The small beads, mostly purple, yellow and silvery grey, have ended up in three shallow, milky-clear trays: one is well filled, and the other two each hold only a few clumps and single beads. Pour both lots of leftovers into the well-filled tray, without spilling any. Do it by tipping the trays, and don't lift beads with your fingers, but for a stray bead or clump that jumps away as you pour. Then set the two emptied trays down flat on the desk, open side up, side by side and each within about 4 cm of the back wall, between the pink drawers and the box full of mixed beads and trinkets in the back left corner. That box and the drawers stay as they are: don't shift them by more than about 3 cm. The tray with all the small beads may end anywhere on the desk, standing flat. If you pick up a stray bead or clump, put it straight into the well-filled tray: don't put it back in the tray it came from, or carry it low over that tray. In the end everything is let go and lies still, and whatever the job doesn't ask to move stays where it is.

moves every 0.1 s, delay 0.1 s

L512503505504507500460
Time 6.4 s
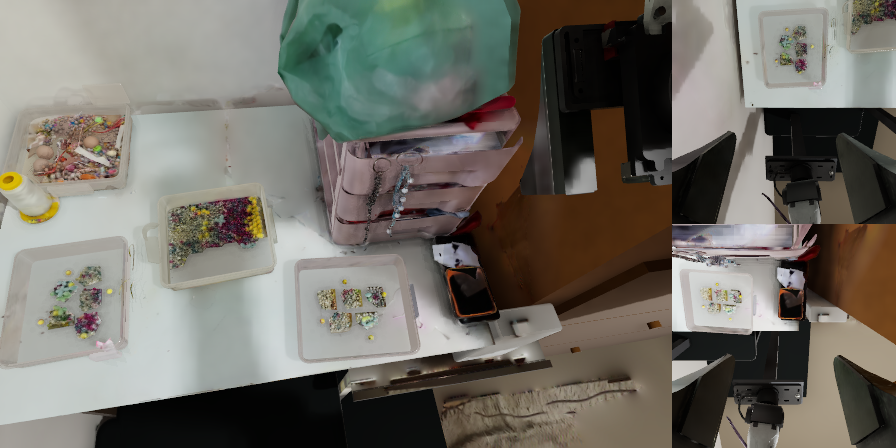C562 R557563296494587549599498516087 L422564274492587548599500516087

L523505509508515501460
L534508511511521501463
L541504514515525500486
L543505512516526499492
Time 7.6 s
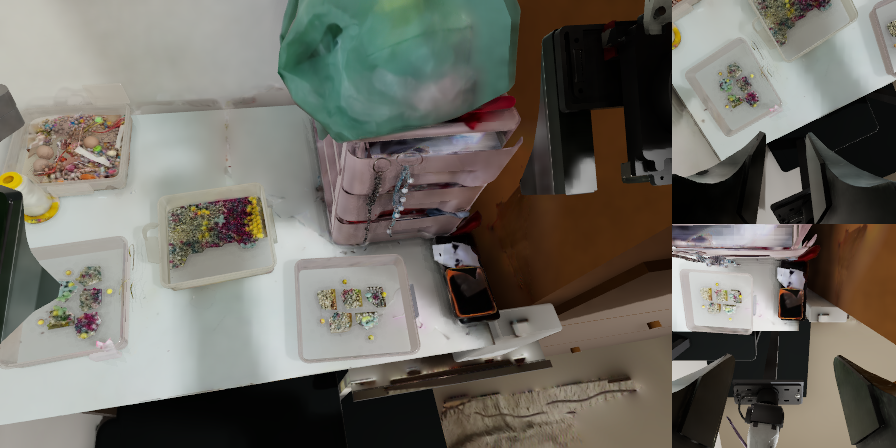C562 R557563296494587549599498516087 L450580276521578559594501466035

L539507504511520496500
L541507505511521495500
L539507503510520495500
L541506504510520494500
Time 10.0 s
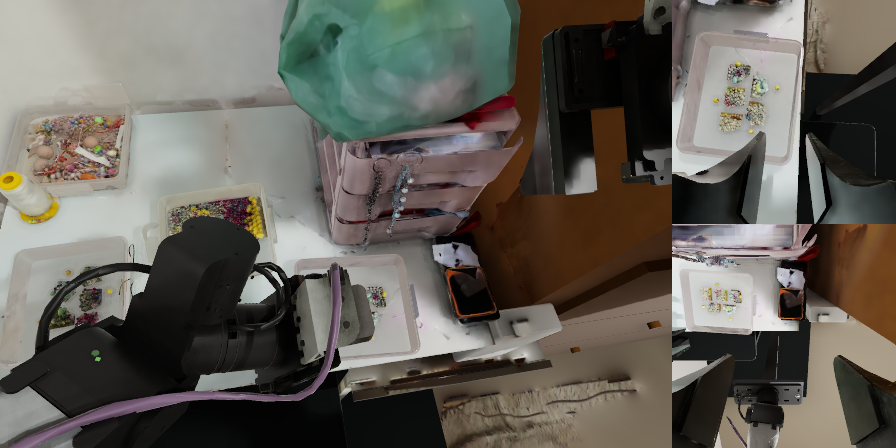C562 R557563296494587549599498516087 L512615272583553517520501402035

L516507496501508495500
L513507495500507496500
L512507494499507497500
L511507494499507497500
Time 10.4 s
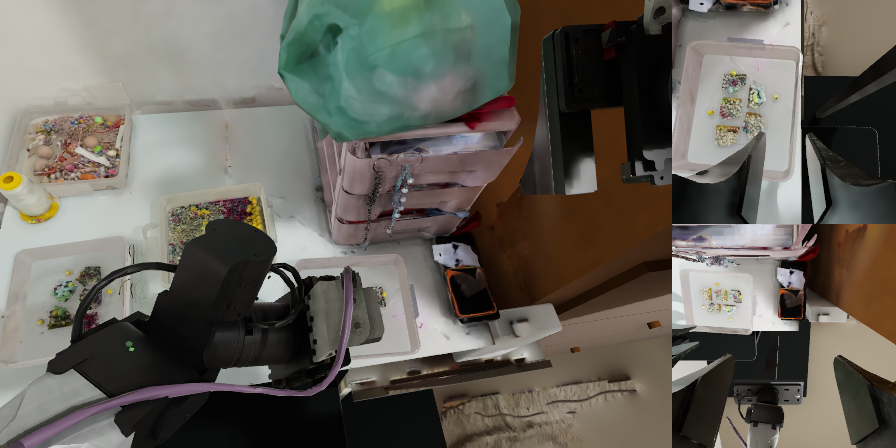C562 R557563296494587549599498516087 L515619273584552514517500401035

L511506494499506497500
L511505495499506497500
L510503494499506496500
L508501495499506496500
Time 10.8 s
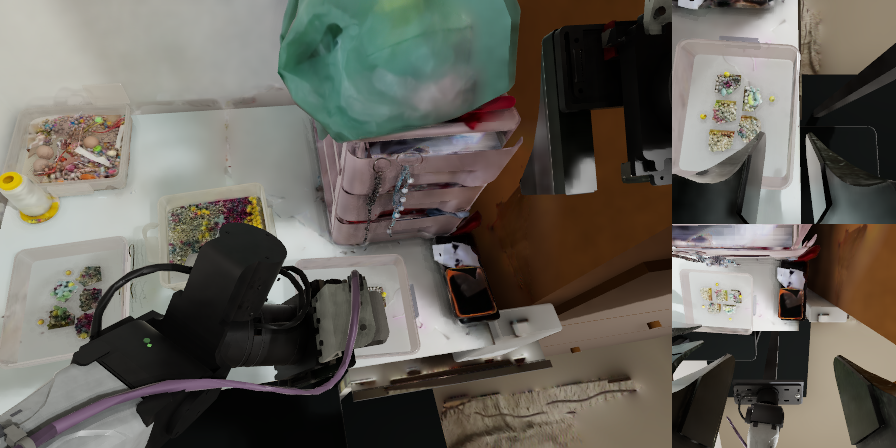C562 R557563296494587549599498516087 L516621273584553513515499401035

L507499495500505496500
L507498494500505497500
L506498494500505497500
L506499494499505497500
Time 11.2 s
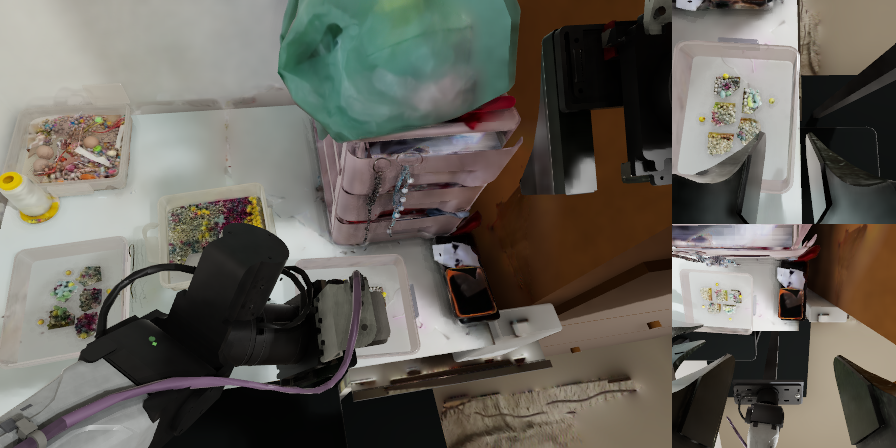C562 R557563296494587549599498516087 L517622273584552512514499401035

L505499495499504497500
L504499496500503498500
L502499498
hold
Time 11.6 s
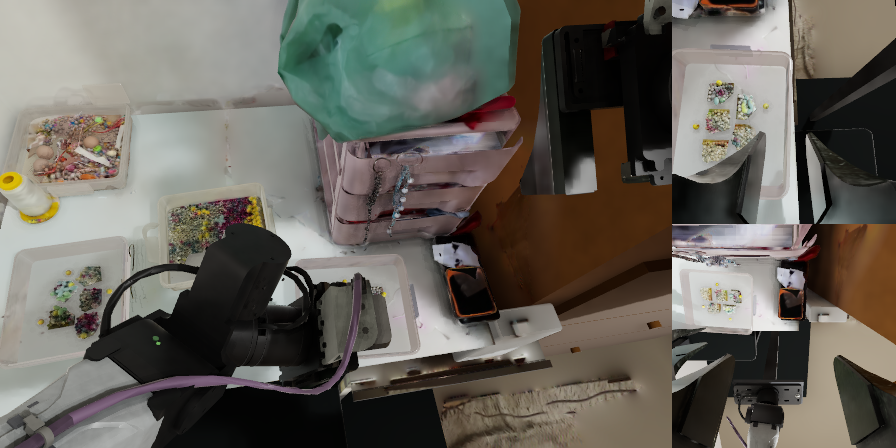C562 R557563296494587549599498516087 L518621272586550509511498401035

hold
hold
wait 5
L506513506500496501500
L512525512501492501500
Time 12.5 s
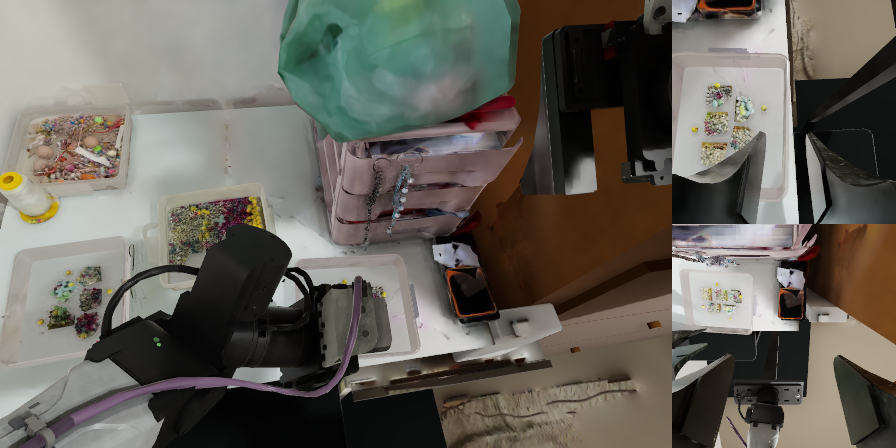C562 R557563296494587549599498516087 L519621271586550508510499401035

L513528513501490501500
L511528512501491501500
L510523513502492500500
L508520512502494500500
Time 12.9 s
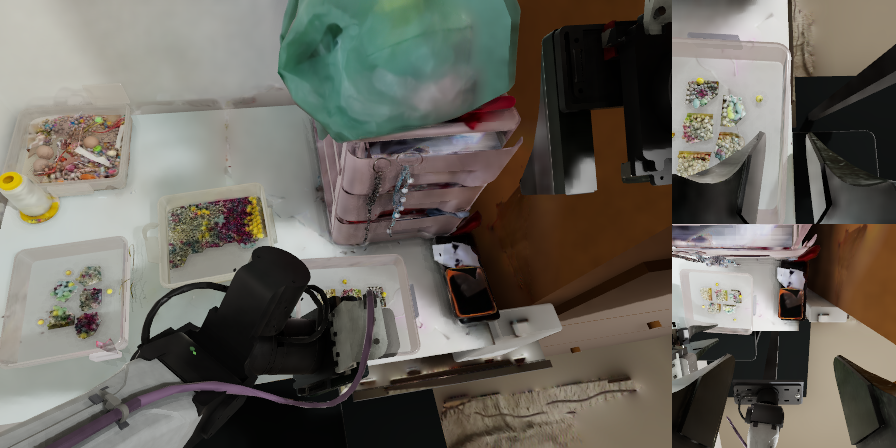C562 R557563296494587549599498516087 L522633272585551510513497401035

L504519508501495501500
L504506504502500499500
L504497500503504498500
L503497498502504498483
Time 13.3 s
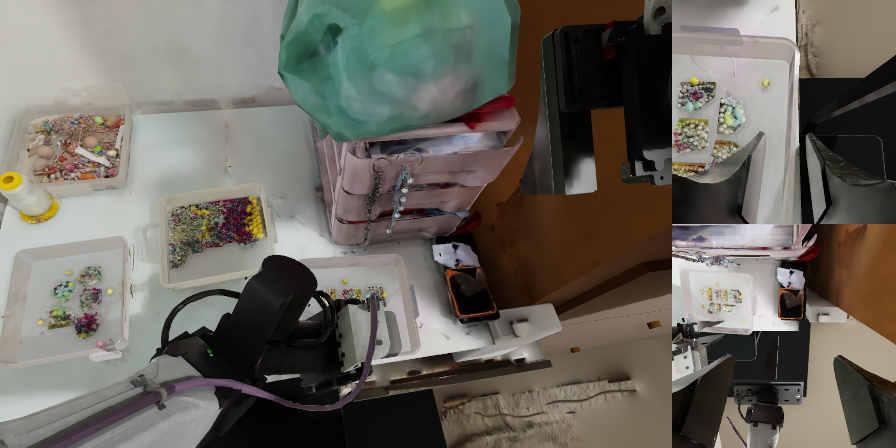C562 R557563296494587549599498516087 L524636272585551511514498401035

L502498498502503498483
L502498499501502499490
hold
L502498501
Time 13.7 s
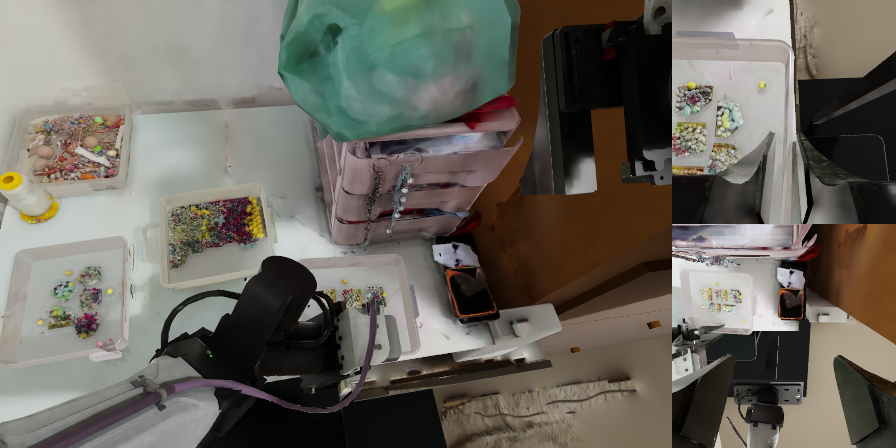C562 R557563296494587549599498516087 L524636272586550509511499401018

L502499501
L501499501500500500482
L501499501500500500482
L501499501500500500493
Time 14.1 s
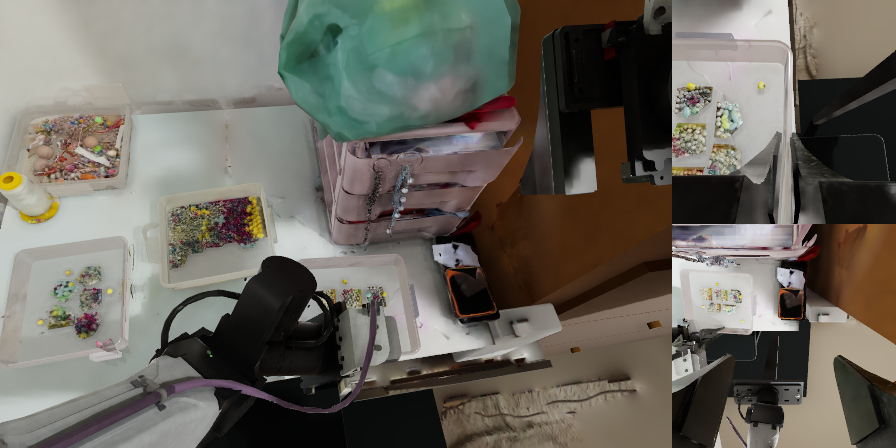C562 R557563296494587549599498516087 L524636272586550509510500401003

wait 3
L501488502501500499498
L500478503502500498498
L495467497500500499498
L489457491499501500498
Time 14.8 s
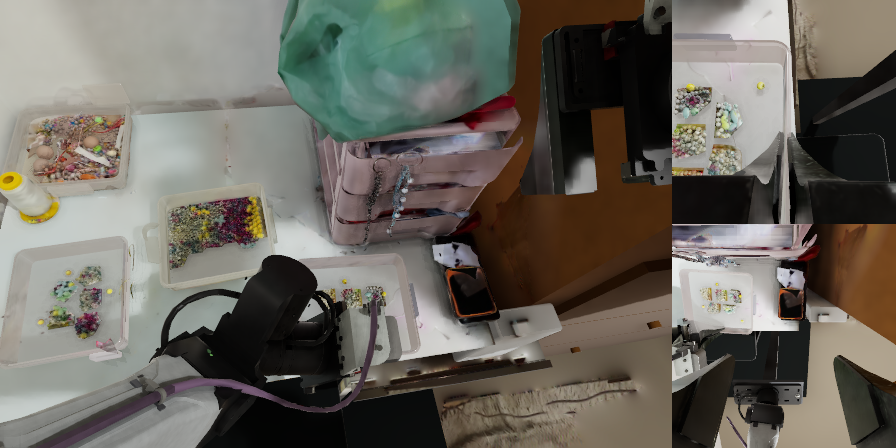C562 R557563296494587549599498516087 L523635271586551508510498401003

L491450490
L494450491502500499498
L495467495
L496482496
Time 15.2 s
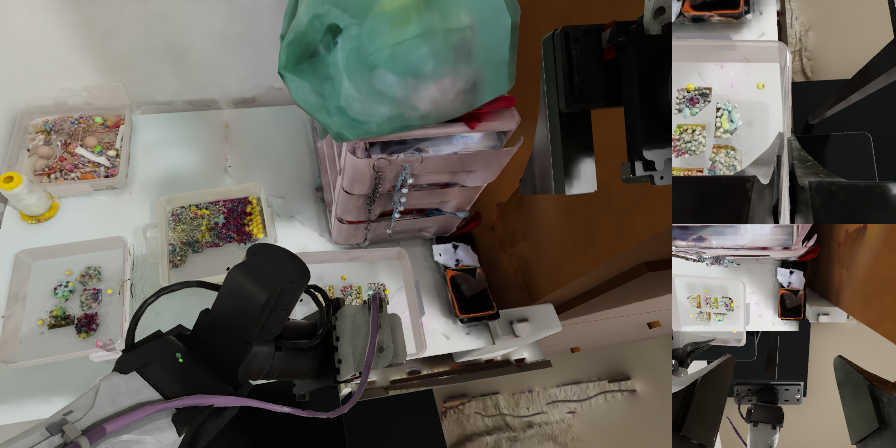C562 R557563296494587549599498516087 L522622268587550508510499400003

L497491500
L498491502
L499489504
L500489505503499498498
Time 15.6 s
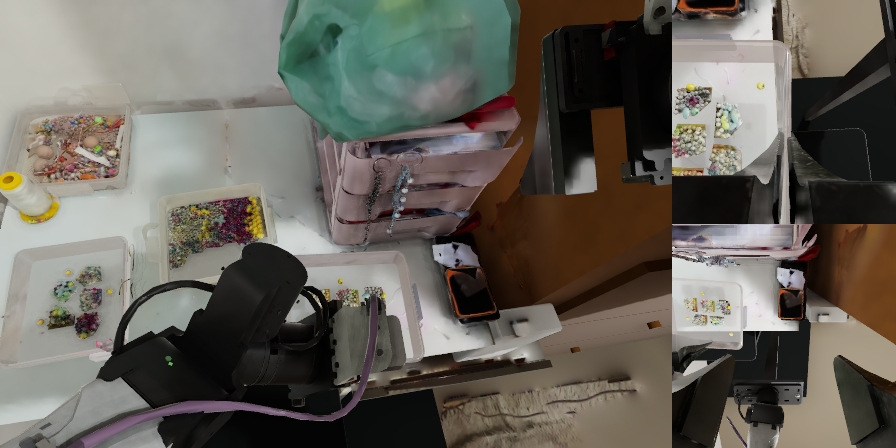C562 R557563296494587549599498516087 L521622267585552506510497401003

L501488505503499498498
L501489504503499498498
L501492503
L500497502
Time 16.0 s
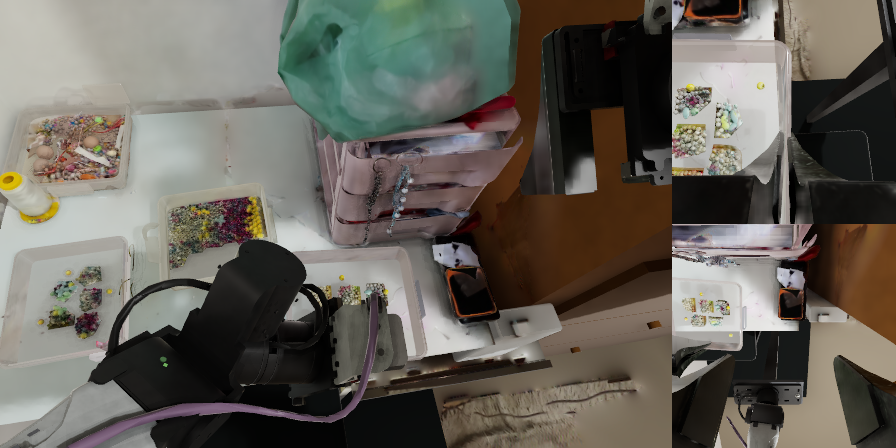C562 R557563296494587549599498516087 L521619267586550508510499400003

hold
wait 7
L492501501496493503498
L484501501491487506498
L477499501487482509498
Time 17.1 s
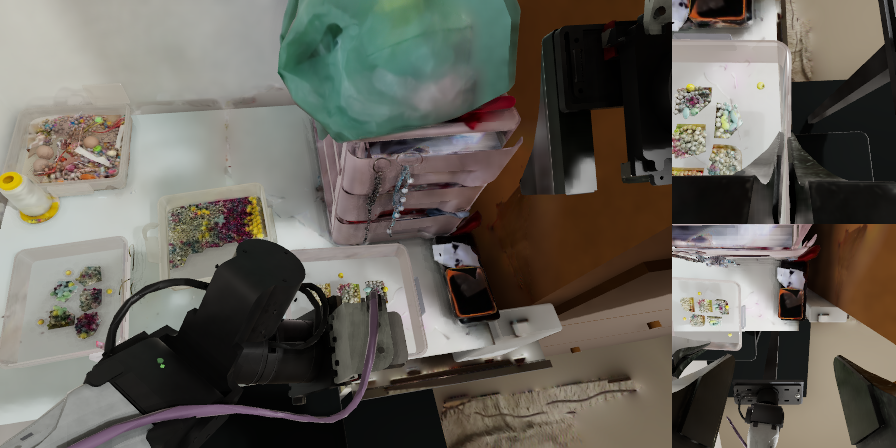C562 R557563296494587549599498516087 L520620268585552510514497401003

L473496501485479509498
L473490500483477509498
L473485498482477508498
L476480499481477508498
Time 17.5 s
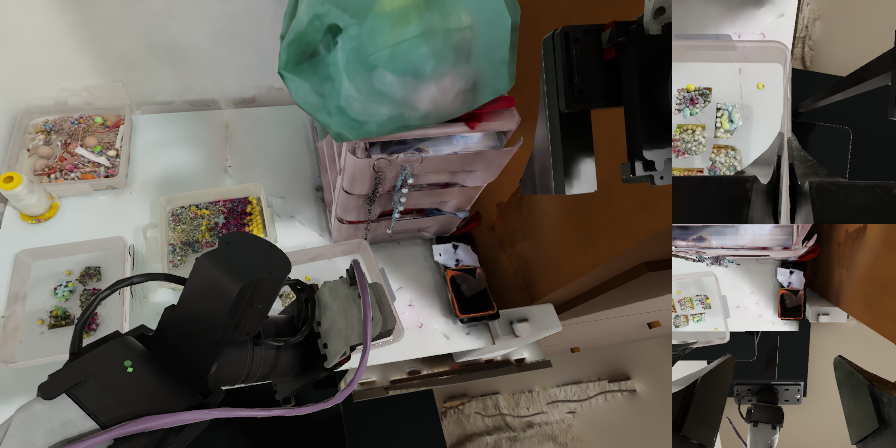C562 R557563296494587549599498516087 L514615269578559520534486407003

L477477500480476507498
L478480503479476507498
L478484504477476507498
L477484507477477506498
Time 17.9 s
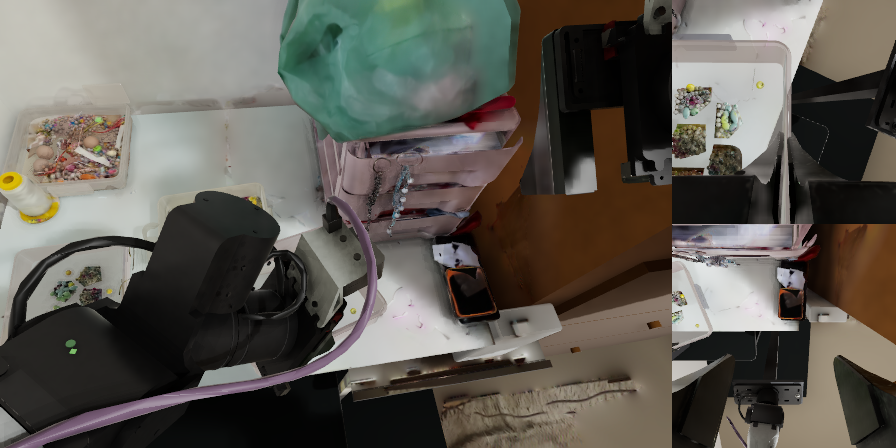C562 R557563296494587549599498516087 L509605272571565527554474420003

L478484510477477504498
L480489511476479502498
L482494510474480500498
L484497508473482497498
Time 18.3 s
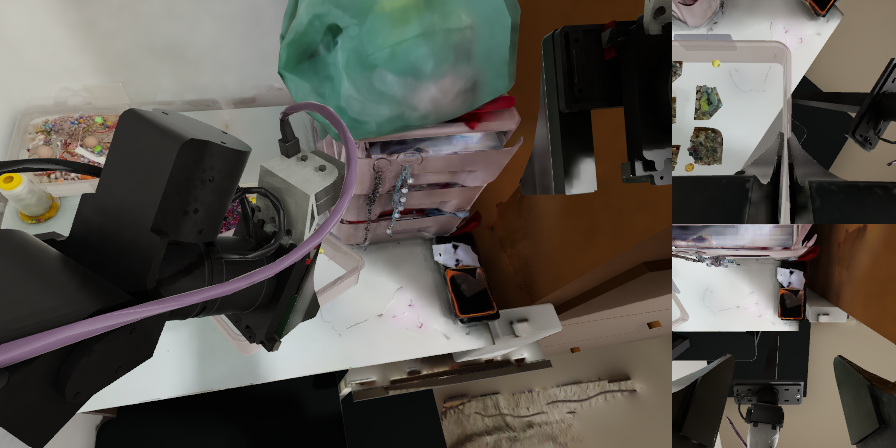C562 R557563296494587549599498516087 L504595280565569532570462439003

L487498507472484494498
L488501507473484492498
L488505508473484491498
L488508508474483491498
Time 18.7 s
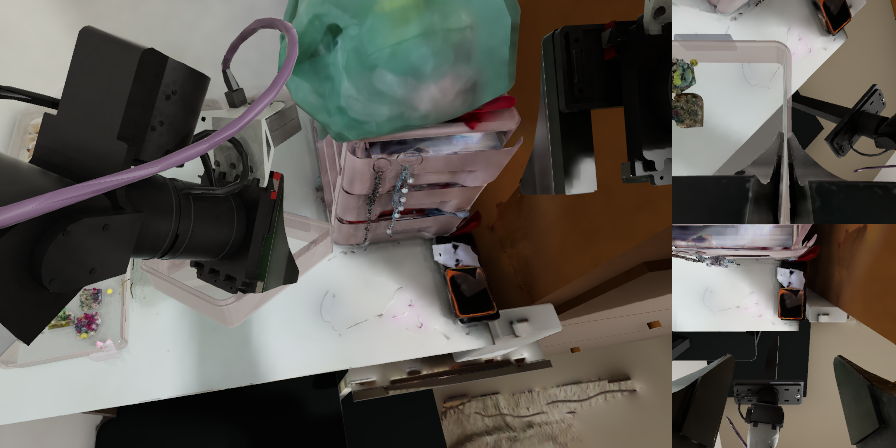C562 R557563296494587549599498516087 L498593287563572531577449462003

L489509508474483491498
L493507507475483490498
L496505507475483488498
L500502510475483487498
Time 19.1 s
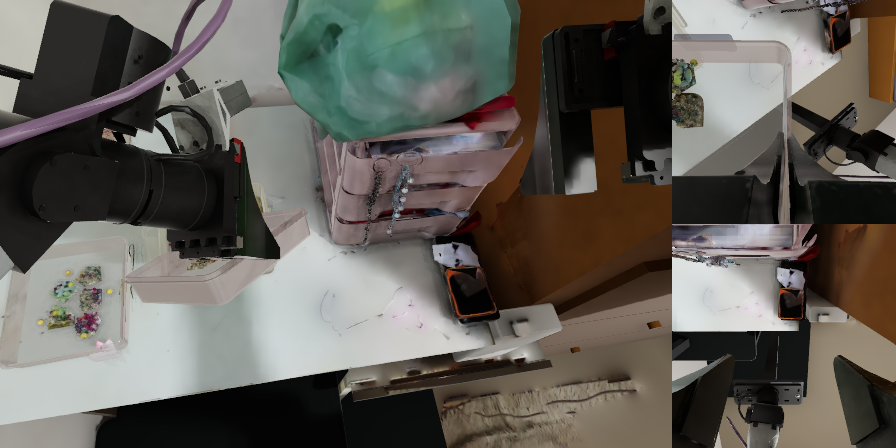C562 R557563296494587549599498516087 L494594292562573530578438488003

L502498515475483486498
L503496521478483484498
L502495524480484483498
L499495527483485481498
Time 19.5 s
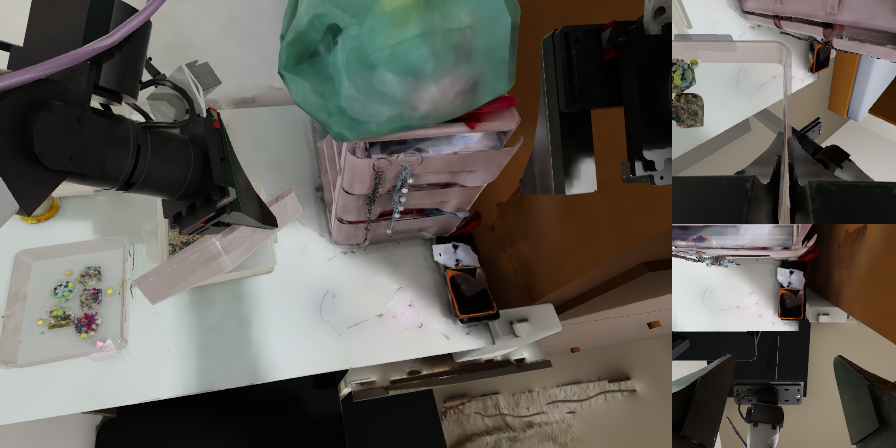C562 R557563296494587549599498516087 L492592301564570531570430513003

L497493532486485480498
L494497529486486479498
L491501524484486478498
L490504518483488478498
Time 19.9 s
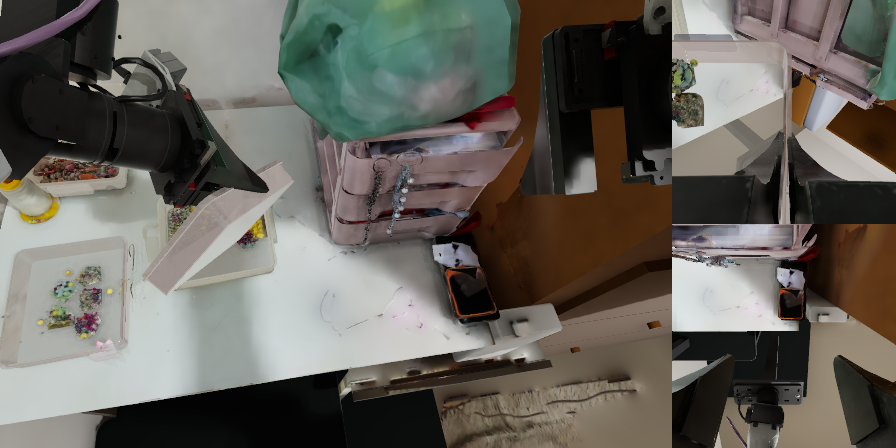C562 R557563296494587549599498516087 L489591309568564535557424531003

L489505515483489478498
L488506511484491478498
L488507509485492479498
L487509506485493479498
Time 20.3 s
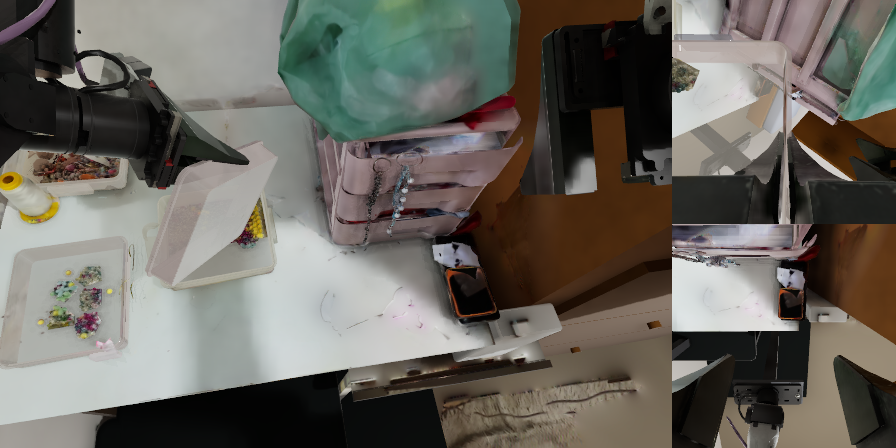C562 R557563296494587549599498516087 L483589316573556539538420546003

L487510505485493479498
L486510503486494478498
L486510502486495478498
L484510501487495477498
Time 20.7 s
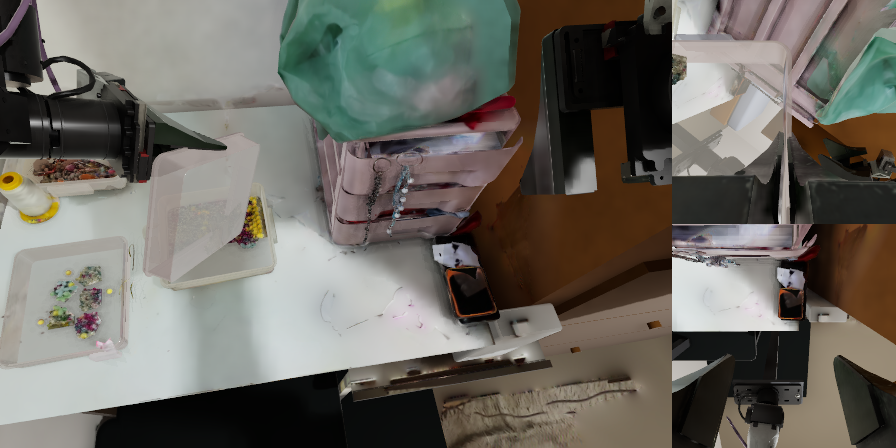C562 R557563296494587549599498516087 L476589320577547543518420557003

L484510501488496477498
L483511499488497476498
L483510499489498476498
L490510496491500481498
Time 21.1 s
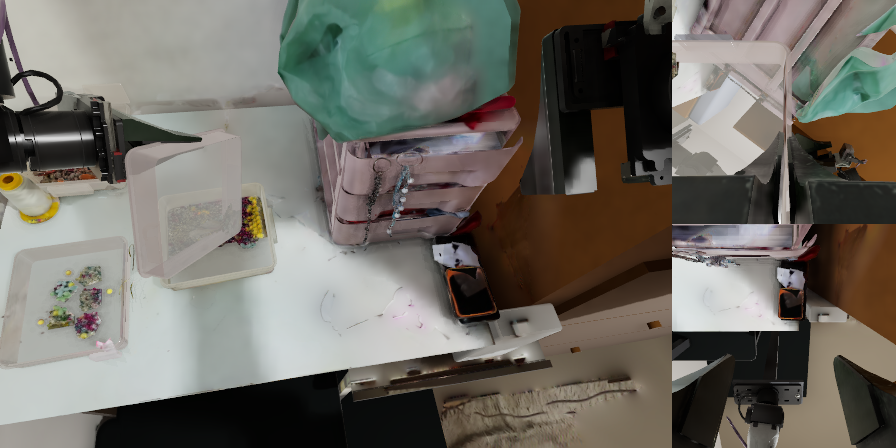C562 R557563296494587549599498516087 L469590322580537547499422563003

L492509495492501482498
L493508494493502483498
L492510493492502483498
L493512493492502486498
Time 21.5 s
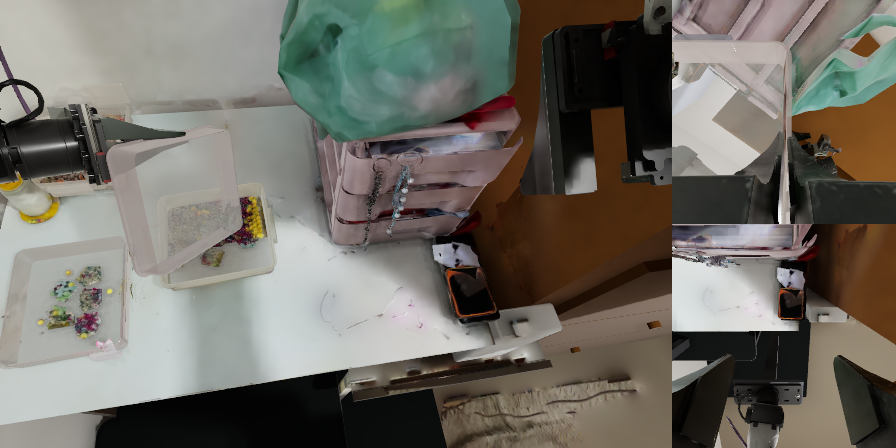C562 R557563296494587549599498516087 L465590323583529549488425565003

L494513493493502488498
L495513492493502489498
L495515492493502490498
L494517492492502490498
